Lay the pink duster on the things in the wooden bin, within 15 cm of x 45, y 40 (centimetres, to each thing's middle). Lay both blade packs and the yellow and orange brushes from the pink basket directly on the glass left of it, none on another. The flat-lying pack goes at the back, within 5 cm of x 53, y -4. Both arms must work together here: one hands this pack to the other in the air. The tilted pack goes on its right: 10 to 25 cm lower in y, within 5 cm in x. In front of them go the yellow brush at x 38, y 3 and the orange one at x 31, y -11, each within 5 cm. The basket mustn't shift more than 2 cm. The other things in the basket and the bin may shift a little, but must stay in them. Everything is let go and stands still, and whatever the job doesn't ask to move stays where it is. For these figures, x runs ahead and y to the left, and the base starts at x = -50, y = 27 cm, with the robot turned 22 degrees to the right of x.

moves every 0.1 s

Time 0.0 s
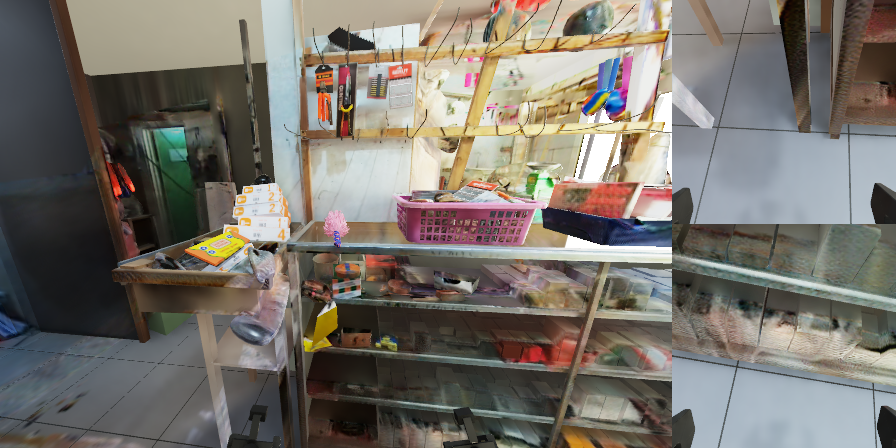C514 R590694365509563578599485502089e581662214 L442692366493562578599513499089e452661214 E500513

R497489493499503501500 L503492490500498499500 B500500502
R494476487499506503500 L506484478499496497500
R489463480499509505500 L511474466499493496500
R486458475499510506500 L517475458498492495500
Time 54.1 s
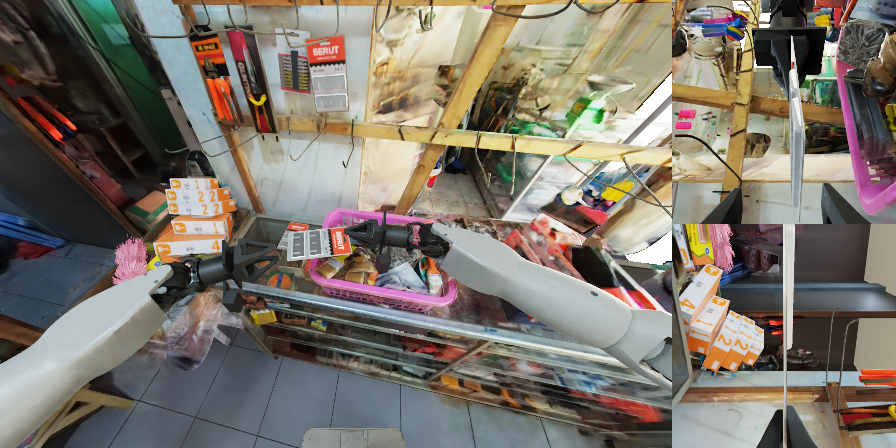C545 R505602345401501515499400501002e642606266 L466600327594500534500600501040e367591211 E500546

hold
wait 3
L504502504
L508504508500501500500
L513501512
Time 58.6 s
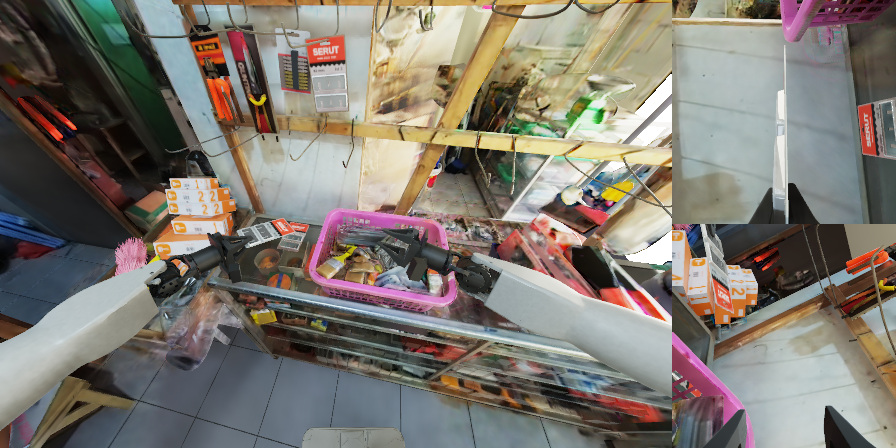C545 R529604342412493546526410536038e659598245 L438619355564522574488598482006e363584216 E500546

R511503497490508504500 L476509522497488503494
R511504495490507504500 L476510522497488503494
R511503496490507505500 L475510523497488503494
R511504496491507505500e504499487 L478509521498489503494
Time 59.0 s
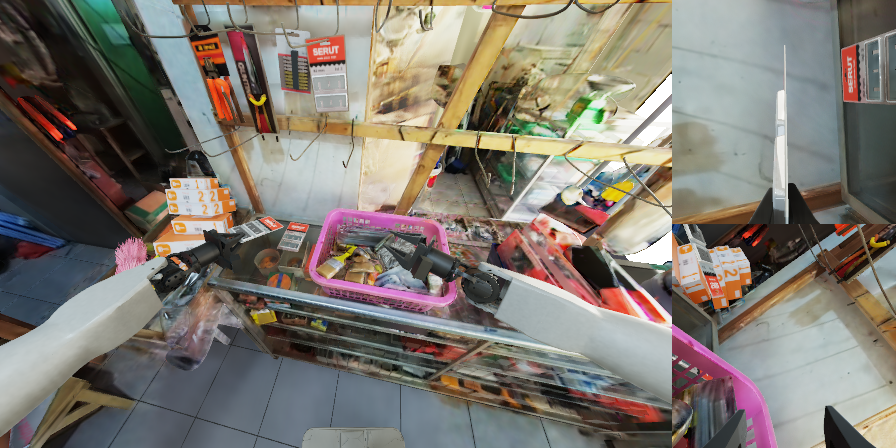C545 R533604341417494555535417544038e661596241 L429624362551528581487596475006e365588217 E500546

R507503497495504503500e502501490 L487504514499493502494
R504505497495503502500 L489502511499495502494
R505505497494504502500 L489503511499495502494
R505502497495504502500 L487503512499494502494
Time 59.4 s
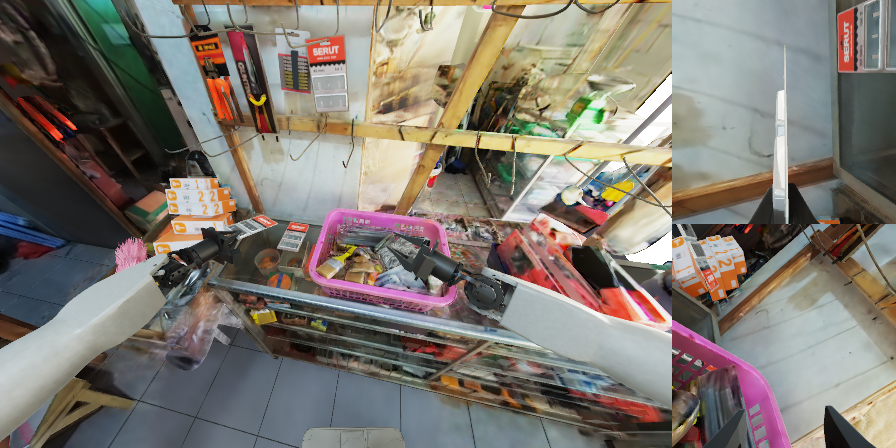C545 R535605340421496561541423548038e662596238 L423626368542531585487595471006e367591219 E500546

R504502497496503502500 L490503509499495502494
R504501499497503502500 L493503507499496502494
R503501499498502501500 L495501506500497501494
R503501499498501501500 L495500506500497501494
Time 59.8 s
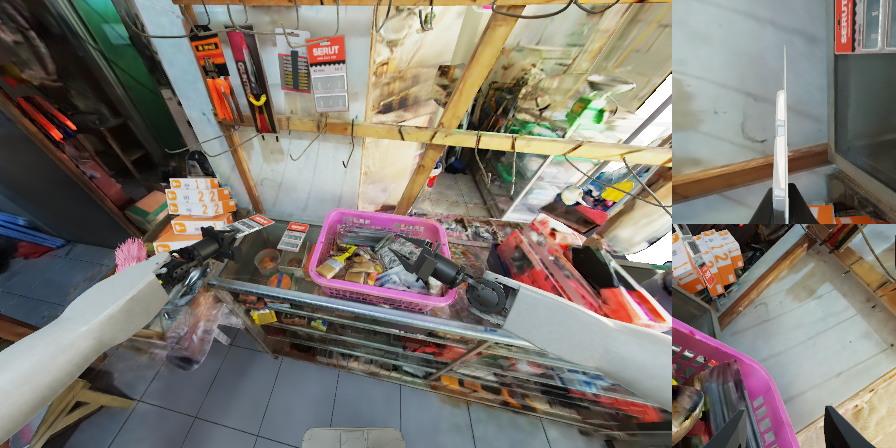C545 R536606340423496563544425549038e663596237 L420627370537533587488595470006e368593220 E500546

R503500499497502501500 L494502505499497501494
R503500499497502501500 L494502505499497502494
R503501498498502501500 L494501506
R503501499 L496500504
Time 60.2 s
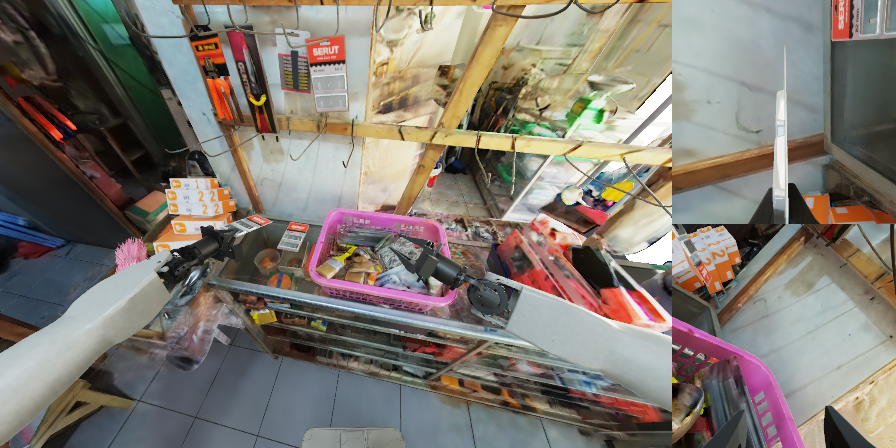C545 R537606340424497565546427551038e663595237 L418629372533534588488594468006e368595221 E500546

L498499502
hold
hold
hold
hold
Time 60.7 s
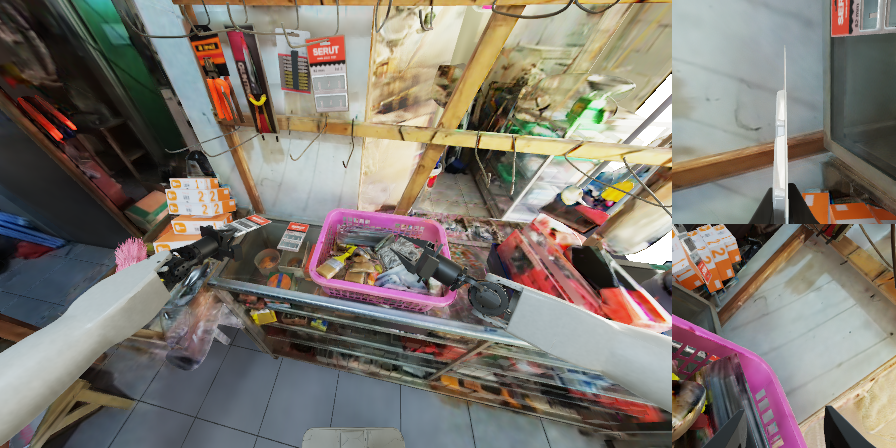C545 R538606340425498566547428551038e663595236 L417629372533534588487594468006e369595221 E500546

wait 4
R503500500496503502500 L502506504498496500494
R507501499493505504500 L503514508496492501495
R511502496490507505500 L507521512495488501495
R513504496488509506500 L509526513493487501495
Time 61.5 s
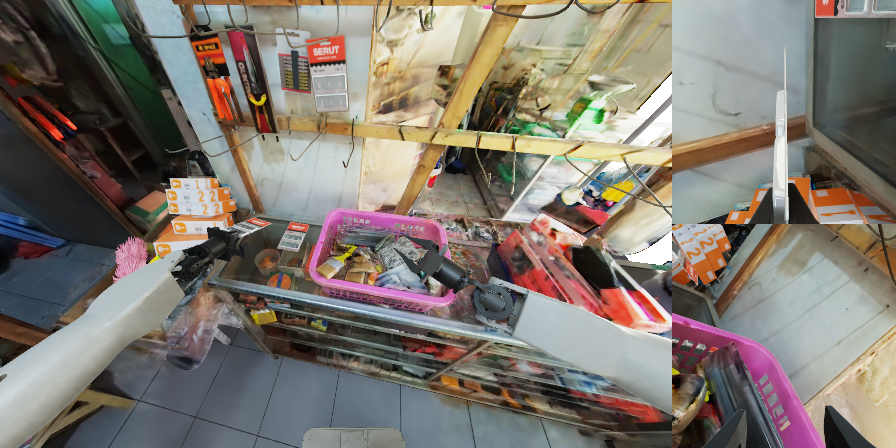C545 R541606340431501572556437554038e664594234 L418636375521541589489591460006e373602224 E500546

R514505495486510507500 L509526512494489500495
R514505495486511507500 L508525512496491500495
R515505494486511507500 L503521509498493500495
R514504494486510507500 L501520505498496500495
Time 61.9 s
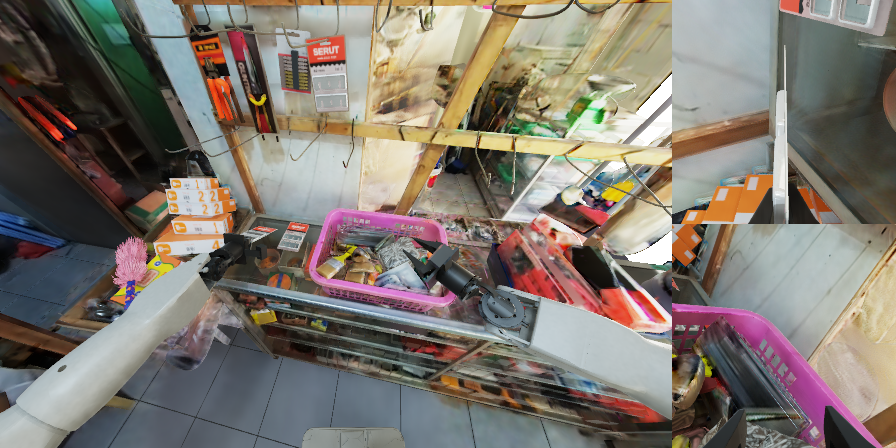C545 R547608339442509581569453555038e666592231 L422646378511546588494589454006e380611228 E500546

R514505494486510507500 L498513502
R515504495486510507500 L498508501
R515505495485510507500 L498506503498500500514
R515504495486511506500 L500506506496500501511
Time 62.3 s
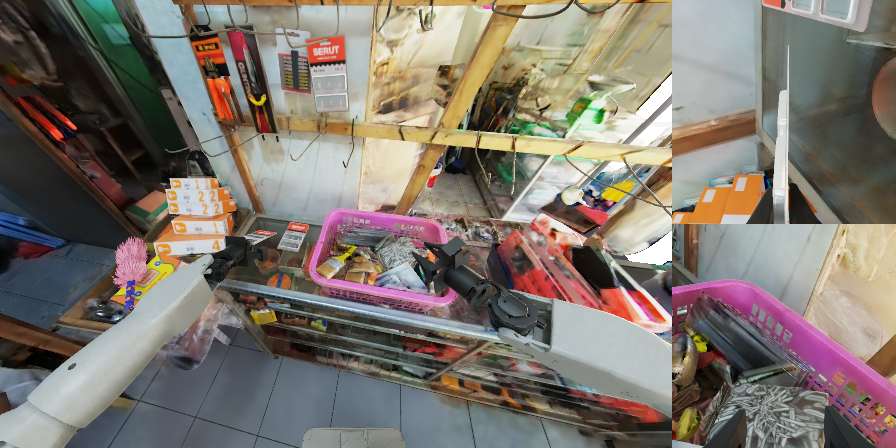C545 R554610337455523587583475550038e668589228 L421651379510549587494587451012e381612230 E500546

R514503495486511507500 L499508504491500501519
R513504494486510507500 L499510501487500501511
R514504495487510507500 L499514500484500502511
R515504495486510507500 L498516501484499502506
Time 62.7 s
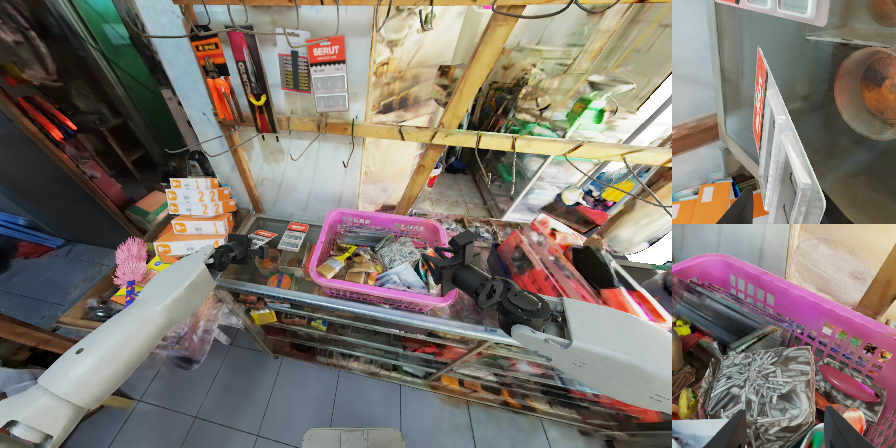C545 R560612335465535587591492540038e669587228 L421655380508563577492578438029e382611235 E500546

R514504495486511507500 L499515502487499502500
R515503496486511507500e500500497 L500515501488500501500
R513503496486510508500e500501497 L499511496492500501500
R514506494486511507500 L498505493496499500500
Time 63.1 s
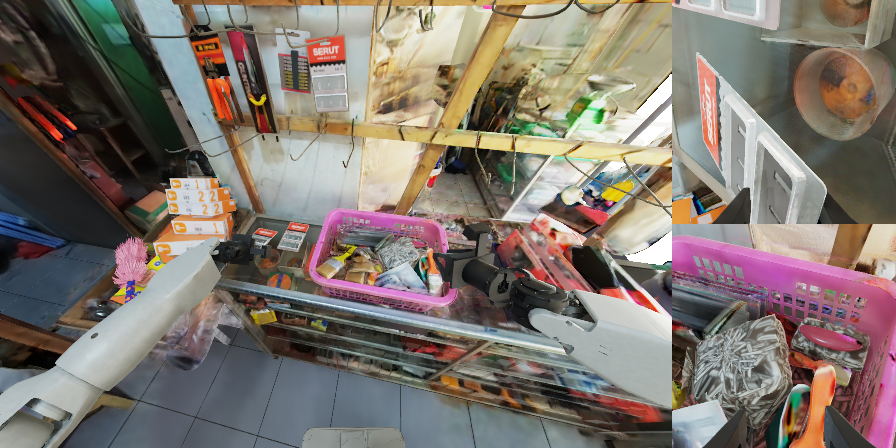C545 R568613334476551582597510522038e670585227 L421661379507575566491566425031e383611240 E500546

R513507493486510507500 L498501485
R513504495486510508500 L497501478
R513501498488510506500 L493495474499501499500
R512501499490509505500 L492487474499501498500
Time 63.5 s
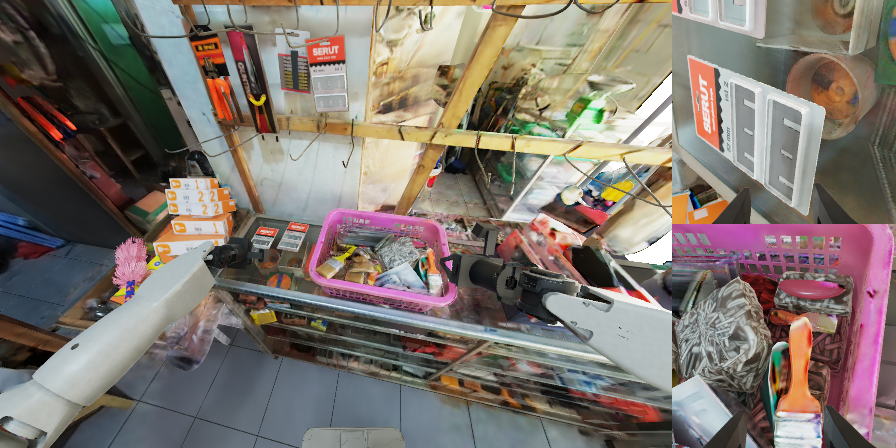C545 R572616331481566573597523505038e670584227 L421658372509575565492566425031e379608235 E500546

R508500500494506504500 L489478475500502495500
R505499501497503503500 L488475476500503492500
R504499501498502501500e503489503 L488485480499502494500
R503499501e503489504 L488487480499503492500
